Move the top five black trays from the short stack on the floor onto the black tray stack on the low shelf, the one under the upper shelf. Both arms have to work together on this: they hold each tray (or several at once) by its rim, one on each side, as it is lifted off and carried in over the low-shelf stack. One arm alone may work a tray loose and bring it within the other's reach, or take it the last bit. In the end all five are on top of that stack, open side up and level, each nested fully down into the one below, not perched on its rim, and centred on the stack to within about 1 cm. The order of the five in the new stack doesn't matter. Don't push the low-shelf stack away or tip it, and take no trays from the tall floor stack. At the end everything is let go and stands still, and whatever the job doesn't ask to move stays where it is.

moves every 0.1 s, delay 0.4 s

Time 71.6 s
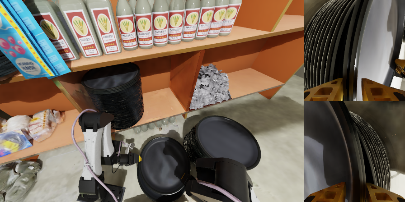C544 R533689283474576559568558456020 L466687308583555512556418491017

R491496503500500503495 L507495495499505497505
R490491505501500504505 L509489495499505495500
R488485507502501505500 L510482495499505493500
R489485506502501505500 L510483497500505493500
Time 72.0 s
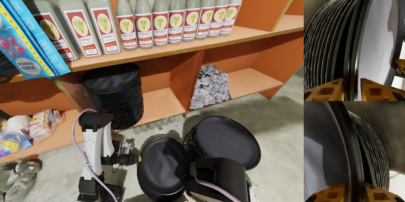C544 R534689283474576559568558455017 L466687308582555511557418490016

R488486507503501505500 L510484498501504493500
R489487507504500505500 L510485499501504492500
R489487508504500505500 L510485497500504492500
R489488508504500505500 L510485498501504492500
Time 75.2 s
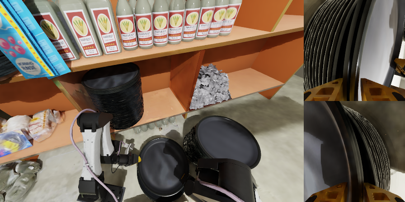C544 R533689282474578558569557455017 L465687307582556509557418492016

R491480508504502505500 L509480500503504493500
R490480508505502505500 L509481501503504493500
R490483508505502506500 L508482501504504493500
R490484508505502506500 L508483501504504493500
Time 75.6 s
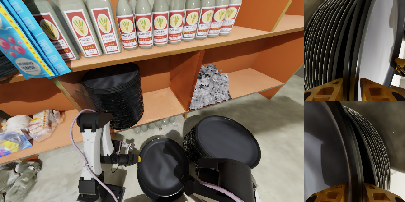C544 R533689282474578558569556455017 L465687307582556509556418492016

R491485508505502506500 L509484501504504492500
R491485508505502506500 L509484501504504492500
R491485508505502506500 L509484501504504492500
R491485508505502506500 L509484501504504492500
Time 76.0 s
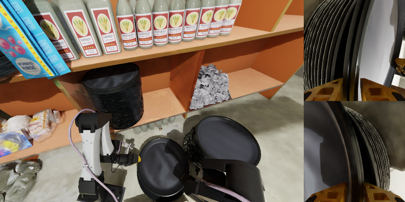C544 R533688282475578557570556454017 L465687307582556508557418493015

R491485508505502506500 L509484501504504492500
R491485508505502506500 L509484501504504492500
R491485508505502506500 L508484501504504492500
R491486508505502505500 L508485500504504493500
R491488507504502505500 L507488499503504493500
R490491506503501505500 L506490497502504494500
R490492505503501504500 L506491497502504494500
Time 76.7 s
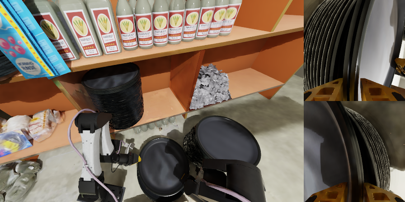C544 R533687282475578557569556454017 L465686308582556508557418493015

R490492505503501504500 L506491497502504494500
R490492505503501504500 L506491497502504494500
R490492506503501504500 L506491497503504494500
R490492506503501504500 L507491497503504493500
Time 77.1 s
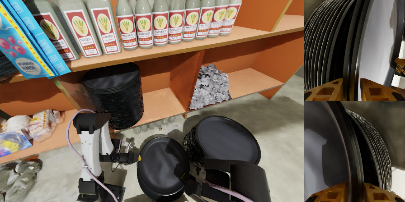C544 R533686283475577559568557455017 L465685308583556509556418492015

R490492506503501504500 L507491497503504493500
R488482509505501507500 L510480496505505491500
R486472512506500509500 L514468494508506488500
R484460514507500511500 L512457497508505487500
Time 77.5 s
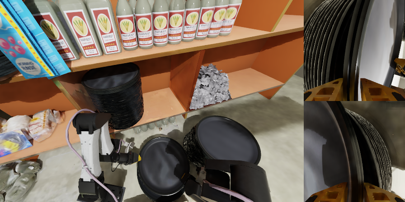C544 R533686283475577559568557455017 L465685308583556508556418492015

R480453514507500512500 L510452499506505487500
R478444517507500514500 L507445502505504487500
R476437521508499515500 L504440505505502486500
R477429525509498516500 L503434509506501485500
R477425528510497516500 L503431511507501485500
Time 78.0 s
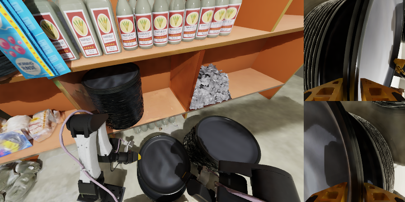C544 R533680283473575561568559457017 L466679309584554511555417490015

R477421531511497516500 L504427517510500486500
R477438527510498513500 L506444517511502488500
R477434527510497514500 L505442519511501489500
R478427527509495514505 L504439516507500490500
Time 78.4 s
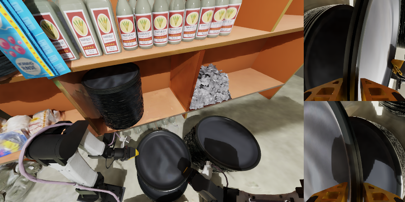C544 R533665286468570564564566460016 L464664310585551513552415495015

R478434523508495514500 L504447514508501491500
R478426525510494515500 L504440518511501491500
R479420523509493515500 L502434514508500491500
R478428519509493515500 L503444512508500492500
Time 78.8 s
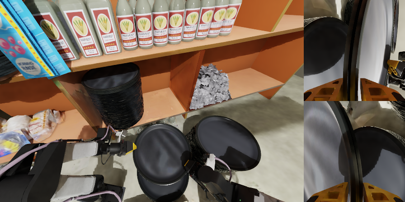C544 R533652292464565567560571464015 L464649313586547519549413494015

R479421520511493516500 L503436514511500492500
R481415518510492516500 L502431510509498493500
R480425514508492515500 L502442508508499494500
R481417514510491516500 L501434508510499493500
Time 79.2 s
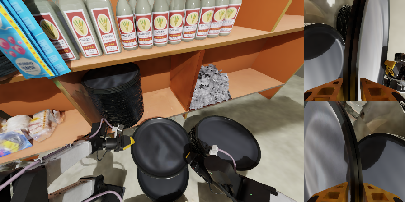C544 R533639297460560569558575468015 L463636316586545523547412495015

R482412512510490517500 L500431504508498494500
R481423509509490517500 L501442503508499494500
R483416509511490517500 L501434503511498494500
R485411506510490517500 L500431498508497494500
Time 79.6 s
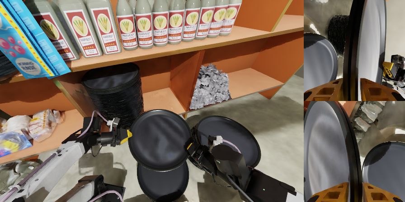C544 R533626302456555572555579473015 L462622318586541530545411495015

R483421503509490517500 L501441498508498495500
R484414503510490517500 L500434498510498495500
R486412500509489517500 L500430494508497494500
R485423499508489516500 L500441495508498495500
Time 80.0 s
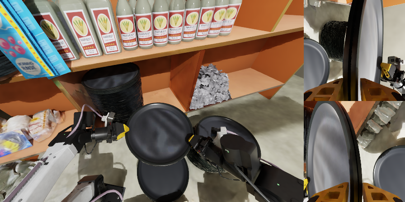C544 R533613305451549572551583478015 L462608318585539535542409498015

R485420498509488516500 L499434494510496495500
R486421496507488516500 L498431490509494494500
R486410496508487517500 L497420487509492493500
R486427495507488515500 L498436490509494495500
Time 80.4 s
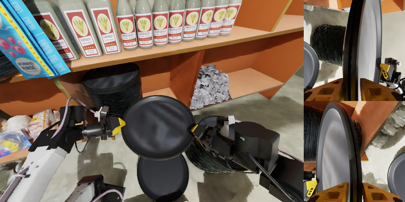C544 R533595308446540574545588485014 L461593317585535541538408500015

R484430497505487515500 L496438490508493494500
R482433500503486514500 L492436490507490493500
R473431513504484515500 L484432494508485492500
R467436522504482515500 L479433496510481492500
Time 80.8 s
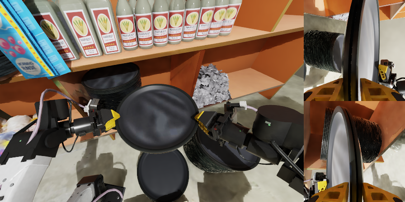C544 R533576309440529575537593494014 L460577314583528548532405499015

R463458528502482511505 L477452502509482493500
R462477529500483508500 L477467507507484495500
R465488525498485506500 L480476508506488497500
R465491525498487506500 L481482510505490498500
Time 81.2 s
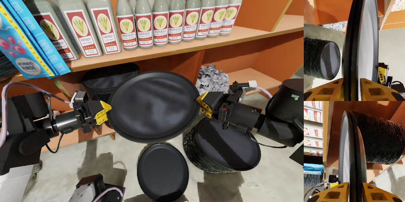C544 R530557314433517573527596502014 L457562312578521559525403501015

R465491525499488505500 L481485512505491498500
R468493521499489505500 L484489511505493498500
R466496522498490505500 L482493513503493498500
R463496524498490505500 L480494514503493498500
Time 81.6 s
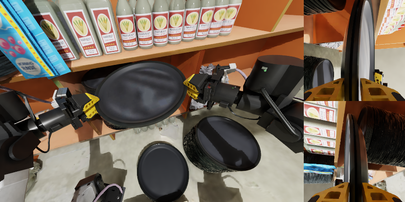C544 R521551326426511567520598507013 L448556316566515574520402501015

R467495518499490504500 L484491511503495499500
R465498517498490504500 L482492513503495499500
R463498519498491504500 L480493515504494499500
R467496513499491504500 L485491511504496499500
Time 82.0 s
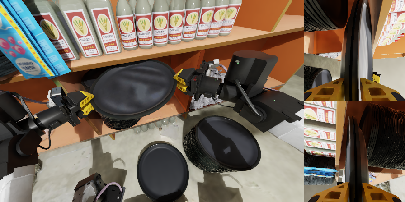C544 R515551336423508564517598508013 L442556320559512580518402502015

R467501513497492504500 L484494512502496499500
R466502514497492504500 L481494515502496499500
R462503519497493505500 L478494518502495499500
R460507520496493504500 L477496519502495498500
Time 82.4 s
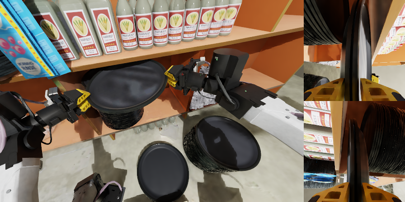C544 R507553345421507562515598508013 L436558325553511584516401502015

R461508518496494504500 L478496519502495498500
R462507517496494504500 L478495518502495498500
R463506516497495504500 L480494518502496499500
R464506515497495504500 L480493518502496499500
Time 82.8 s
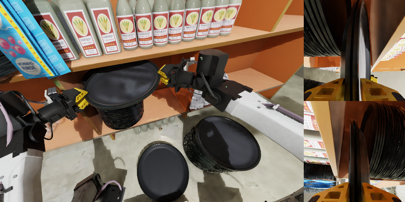C544 R501555352421506561513599507013 L430560331550510586514401504015

R465507514497495504500 L481493518502497499500
R467507511497495504500 L483492516502497499500
R470507506497495503500 L486493513502498499500
R476511503496495502500 L488495510501497499500
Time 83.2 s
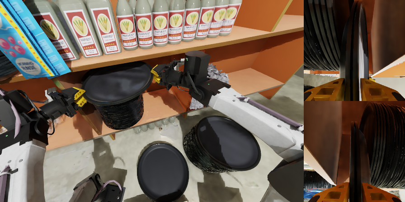C544 R494558360421506561511599504013 L423563337547510588511401506015

R480514501495496501500 L489497507500496499500
R482517501495496501500 L489499506499496498500
R483519502495496500500 L488500507499495498500
R484521503494496500500 L487501507499495498500
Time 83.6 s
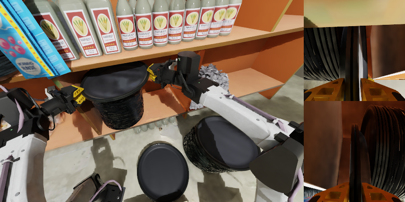C544 R490559366422505562509600503013 L420563341546509588511401505016

R485523504494497500500 L486503508499494498500
R486525505494497499500 L486504508498494498500
R486526505494497499500 L486505508498494498500
R486526505494497499500 L485505508498494498500
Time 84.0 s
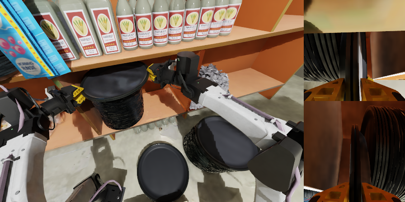C544 R490559366422504562508600503013 L420563341546509588510401504016

R486526505494497499500 L486505508497494498500
R486526505493497499500 L486505508497494498500
R486526505494497499500 L486504508498494498500
R487524503494497499500 L486504507498494498500
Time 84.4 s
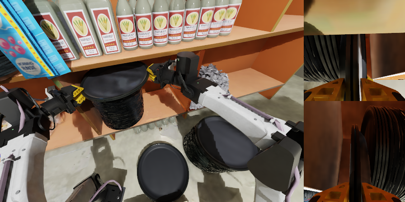C544 R490559366422504562508600503013 L419563342546508588510401504016

R487523503494497499500 L486505508497494498500
R487522502494497499500 L487505508497494498500
R487521501495497499500 L487505508497494498500
R487521501495497499500 L486505507497494498500
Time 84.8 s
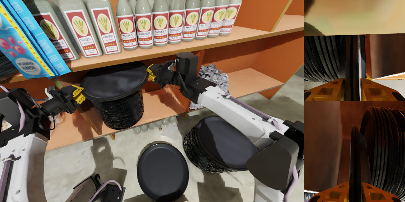C544 R490560367422504563507600502013 L419563342546508589510401504016

R487521501495497498500 L485505507497494498500
R488521501495497498500 L486505508497494498500
R488521501495497498500 L487505508497494498500
R487520501495497499500 L486505507497494498500
R488520501495497499500 L486505507497494498500
R488520501495497498500 L486505508497494498500
R488521501495497498500 L487505508497494498500
R488520501495497499500 L486505507497494498500
R488520501495497499500 L486505507497494498500
R488520501495497498500 L486505507497494498500
R487520501495497498500 L486505508497494498500
R488520500495497499500 L487505508497494498500
R488520500495497499500 L487505507497494498500
R488520500495497498500 L486505507497494498500
R488520500495497498500 L486505507497494498500
R488520501495497498500 L486505508497494498500
R491515500495497499522 L489503506497494498519
R494510499495497499522 L492502504497494498519
R494506498496496499512 L491502504498493498511
R494504498497496499500 L490501505498493499500
R500506497496498499500 L485502503498491498500
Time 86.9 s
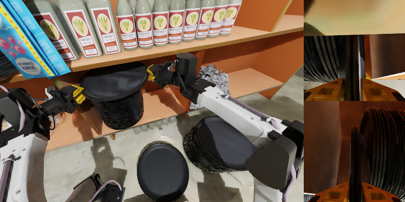C544 R489561368423505563507600501018 L419563342546508588510401504020

R506508496496499499500 L480503501498490498500
R514508486495500499500 L474503493498487497500
R521509476494501498500 L468504487498484497500
R523500464495502499500 L473505481497484497500
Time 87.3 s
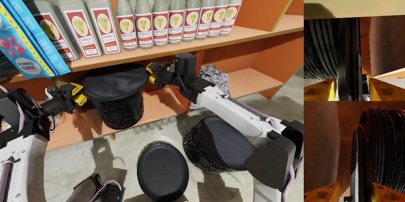C544 R489561368423506563507600500034 L421562341547508588510401504034

R522493459497502500500 L479505479496485498500
R521493458498503500500 L483504478495485499500
R508499457498503500495 L489504481495486502500
R497506456498503500495 L495500484496488505500
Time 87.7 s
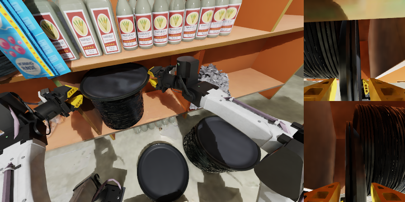C544 R492565363423510563509599495034 L417562336540507591509400503034

R492511458497503500491 L499496485496488508500
R491514461497503500490 L498492488497488510500
R491514463497504500490 L496492490496487511500
R489513463497505500490 L495494492496487510500
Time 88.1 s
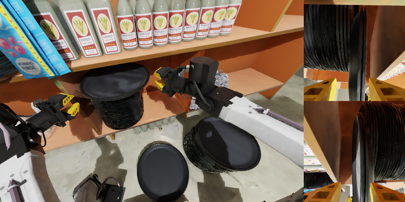C544 R497559348425507566507600497031 L417565327533511594503401511034

R485513464498506501491 L492496497496489509500
R484513467498507501494 L491496501496490508500
R485516473498508500500 L490496504496491507500
R491516484497508499500 L488497504497491506500
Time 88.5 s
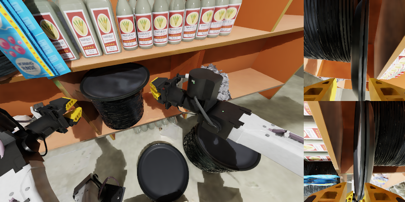C544 R492559334426505567505600498017 L424564321530516594507401515034

R492515499497507499500 L484497504497490505500
R491513508498505498500 L483497504497490504500
R487515511497503498500 L484496504498491504500
R482517512497502497500 L484497505498491503500
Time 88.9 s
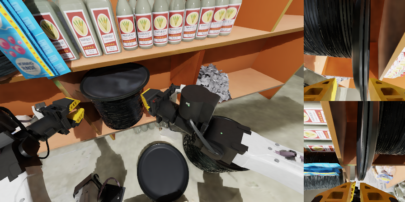C544 R485559321428501569501600499009 L427564319530520593512402517034

R482513510498501497500 L483498505498491503500
R484509508 L483497505498491503500
R486506507 L483497505498491502500
R485507507 L483497505498491502500
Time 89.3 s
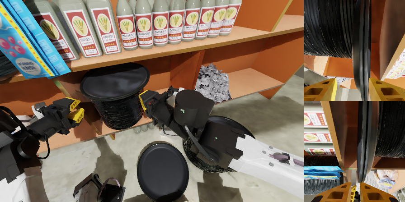C544 R483560322432500573500600500009 L427564319529521593513402518034

R485509508 L483497505498491502500
R486510507498499498500 L483498505498491502500
R488510505498499498500 L483497505498491502500
R490510503498499498500 L485498504498492502500
